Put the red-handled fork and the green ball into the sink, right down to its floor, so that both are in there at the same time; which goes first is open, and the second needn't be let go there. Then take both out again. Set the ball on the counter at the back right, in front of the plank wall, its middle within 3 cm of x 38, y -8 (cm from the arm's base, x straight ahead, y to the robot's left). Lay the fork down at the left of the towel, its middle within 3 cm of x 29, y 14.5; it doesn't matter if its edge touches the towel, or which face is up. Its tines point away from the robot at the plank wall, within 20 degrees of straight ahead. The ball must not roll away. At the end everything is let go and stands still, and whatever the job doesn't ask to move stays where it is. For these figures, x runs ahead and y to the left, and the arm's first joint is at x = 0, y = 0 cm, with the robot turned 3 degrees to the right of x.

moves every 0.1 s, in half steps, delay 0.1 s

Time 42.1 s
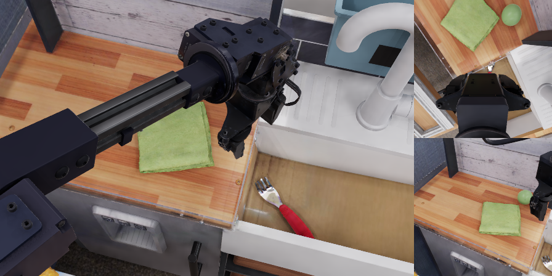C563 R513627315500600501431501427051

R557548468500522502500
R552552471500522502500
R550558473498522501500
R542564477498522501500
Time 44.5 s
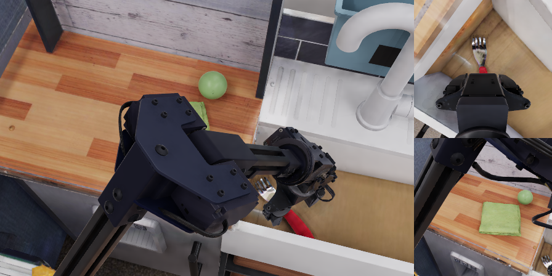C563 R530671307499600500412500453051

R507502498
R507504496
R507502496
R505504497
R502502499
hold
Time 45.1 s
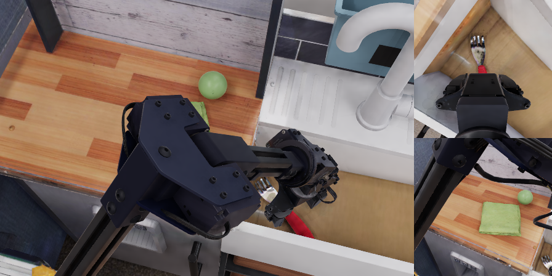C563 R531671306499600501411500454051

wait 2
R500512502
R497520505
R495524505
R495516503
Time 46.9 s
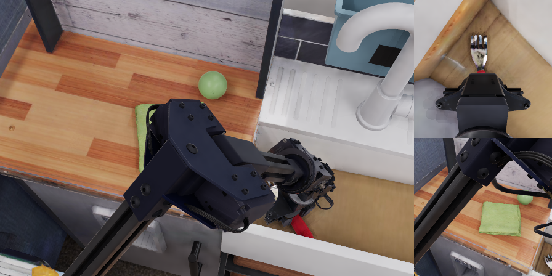C563 R531678307500600502411501455019

R494502501500500502482
R496502501
hold
R496500501
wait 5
R500476500
R500448500
R498416500
R505386503
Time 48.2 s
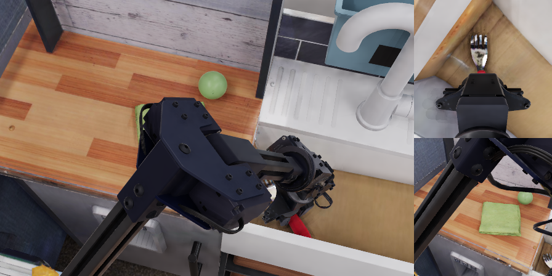C563 R530674306498600500411499455019

R503376505
R500376502501506496490
R495376503501512496490
R495376505501516496490
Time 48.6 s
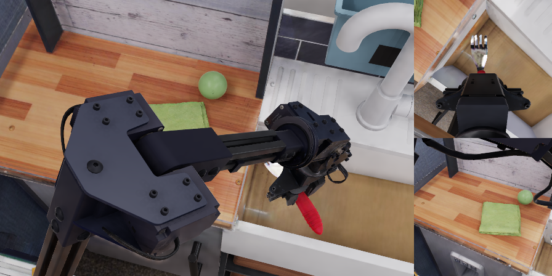C563 R529652307497600500409497458019

R483390510503516495490
R474406514503514495490
R455444518501510496490
R442476521501510496490
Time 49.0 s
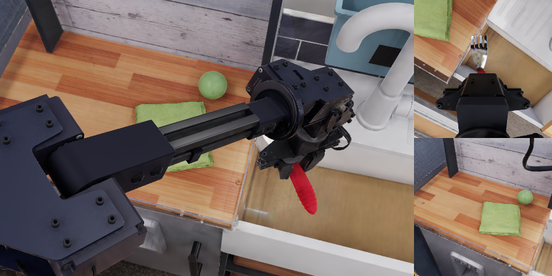C563 R524634309498600501405498469019

R433490521501508496490
R431494523501508496490
R435492523501508496490
R435492523501508496490
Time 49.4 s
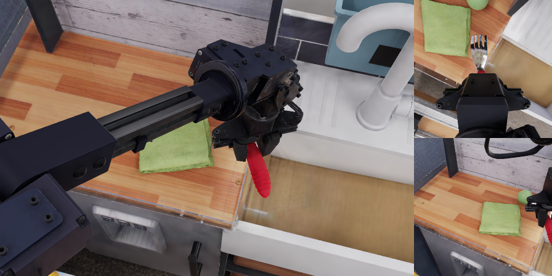C563 R511633313497600500403497477019

R435494523503508497490
R433494523503508497490
R433494523500508498490
R435492523503506497490
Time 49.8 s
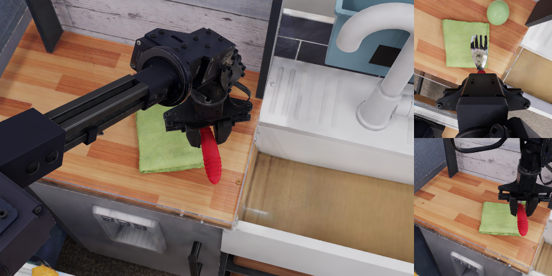C563 R497633318498600500401498486019

R433494523503506497490
R433494521503508497490
R433496523502508499490
R433494523502506499490
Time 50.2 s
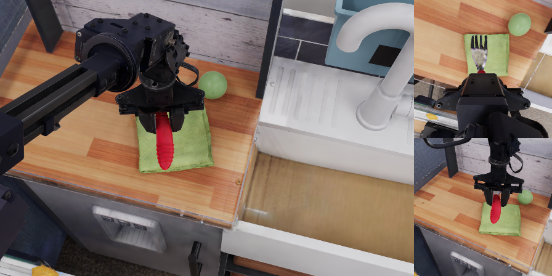C563 R484632322498600499400498494019

R433496523502508499490
R433494523502508499490
R433494523502506499490
R433496523502506499490
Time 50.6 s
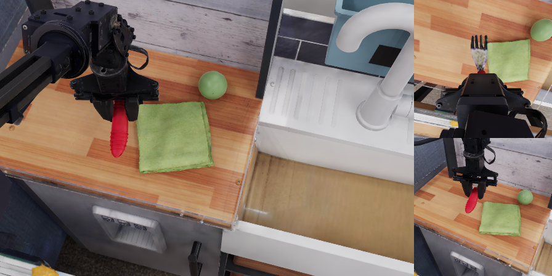C563 R470633326498600499400498502019

R434496525503508497490
R434494525502508499490
R432496525500506498490
R432498525500508498490
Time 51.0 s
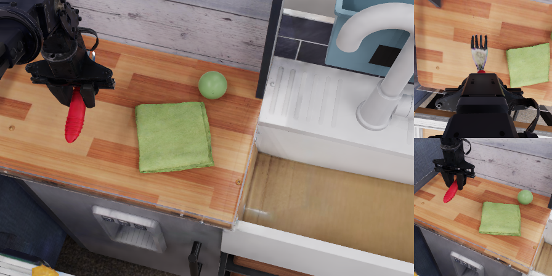C563 R457632331499600501400499510019

R433504521500508500490
R435508522500508500490
R451530517500508498490
R466550512500508498490
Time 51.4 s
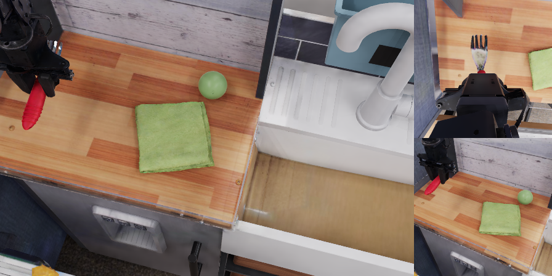C563 R444633335499600501402499517019

R486538507
R498536501498504500490
R499538504502506500490
R500540500500508500490
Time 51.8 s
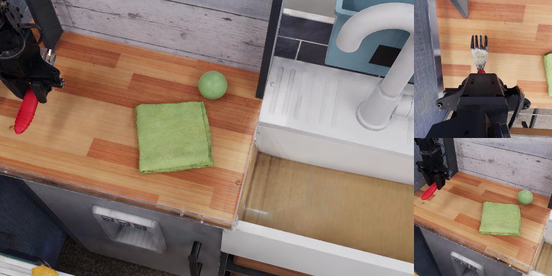C563 R440641337499600501402499521019

R500530498
R502522500
R502520500
R502518500
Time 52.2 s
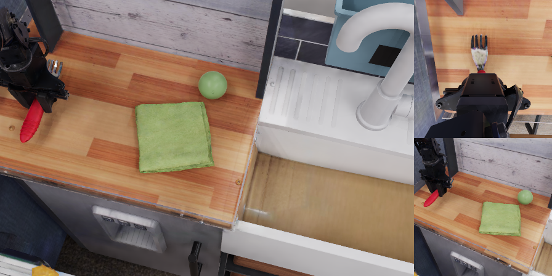C563 R440647337499600501403499523019

R500516500500502498490
R502514499
R502516500
R504514501
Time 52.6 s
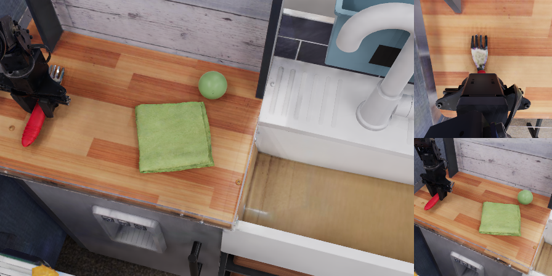C563 R440650337500600501403499524019

R504508499
R504502501
hold
hold
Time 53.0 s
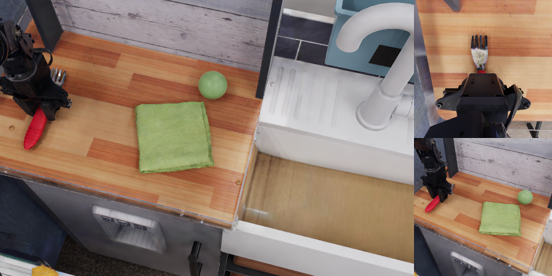C563 R440651337500600500403500524019

hold
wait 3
R500500498500502500517
R500500500500502500517
R500500500500500500514
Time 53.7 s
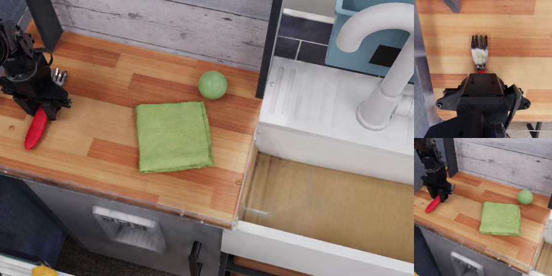C563 R440651337500600501403500525027

hold
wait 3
R500480500
R500460498
R500438500500500500517
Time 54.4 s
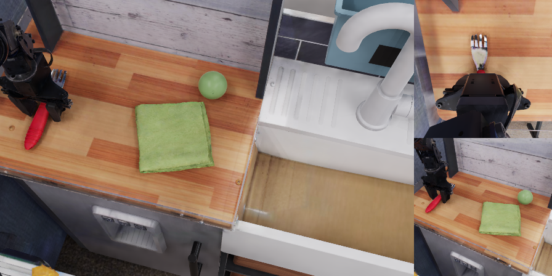C563 R440651337500600500403500525034

R501420502502500500517
R501426506504500501510
R499440506
R501466504
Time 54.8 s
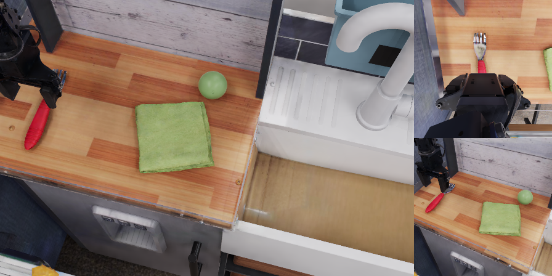C563 R440639336500600499403500525051

R501484502
R502494500
R500494500
R500494500
R502494500
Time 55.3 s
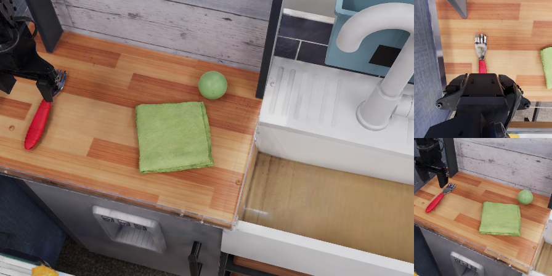C563 R440636337500600500403500525051

R502496500
R500496502
hold
hold
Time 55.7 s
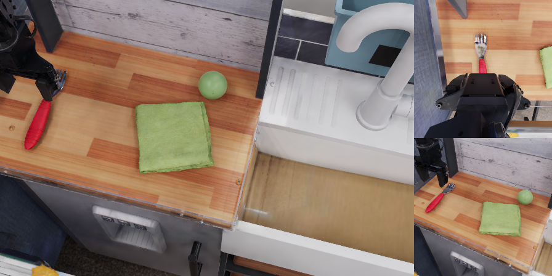C563 R440635337500600500403500525051

hold
hold
hold
hold
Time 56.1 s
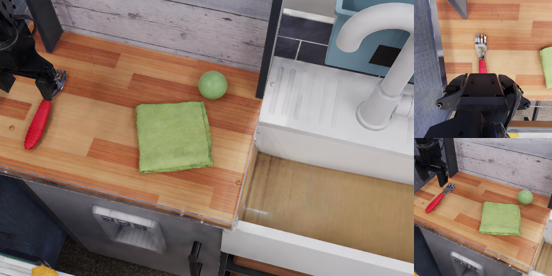C563 R440635337500600500403500525051

hold
hold
hold
hold
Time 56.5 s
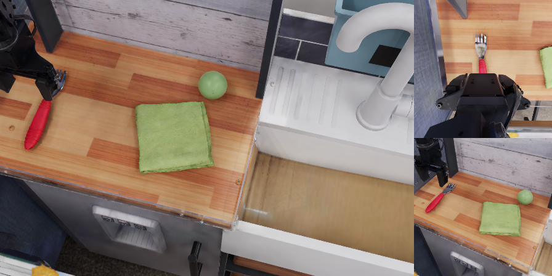C563 R440635337500600500403500525051

hold
hold
hold
hold
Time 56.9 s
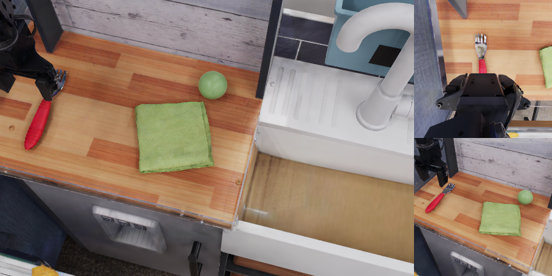C563 R440635337500600500403500525051

done
